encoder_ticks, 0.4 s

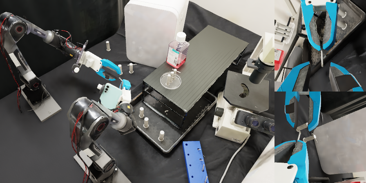R joints 2 84 -14 -60 -59 99, 314 -45 122, 61 74 -27, 53 -14 84, 2. L joints 7 92 -32 88 -65 163, 318 8 133, 33 -88 -34, -53 12 -84, 30. Camera -108 -562 904, 44 44 -79, 71 -71 0
2074,3001,1884,1369,1380,3169,2,2125,3100,1684,3050,1312,3897,30

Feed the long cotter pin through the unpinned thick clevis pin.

2074,3001,1884,1369,1380,3169,0,2099,3114,1679,3027,1333,3909,31
